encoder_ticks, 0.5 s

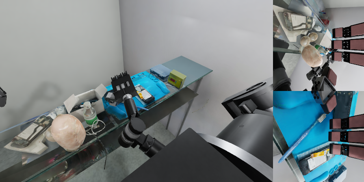R joints 118 -103 -113 -82 106 -46 -135, 617 -292 47, 76 40 -52, 43 -90 -6, 28, tips -23 93 159, -33 119 148, -37 140 125, -35 160 100. L joints 7 52 146 82 23 25 41, 588 174 282, -59 -78 19, -74 62 26, 40, tips -21 -99 156, -32 -139 155, -37 -159 131, -36 -177 103. Torso joints 166. Base. Head -36 41. Camera 96 -37 595, 61 -44 -66, -58 -82 0
3387,871,764,1116,3251,1524,513,28,-23,93,159,-33,119,148,-37,140,125,-35,160,100,2128,2637,3705,2978,2307,2338,2512,40,-21,-99,156,-32,-139,155,-37,-159,131,-36,-177,103,166,0,0,2048,1636,2518

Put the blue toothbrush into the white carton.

3386,906,719,1126,3258,1494,562,31,-23,93,159,-34,122,151,-40,143,128,-36,163,103,2128,2637,3705,2978,2307,2338,2512,39,-20,-99,156,-32,-139,155,-37,-160,131,-36,-177,103,166,0,0,2048,1636,2518
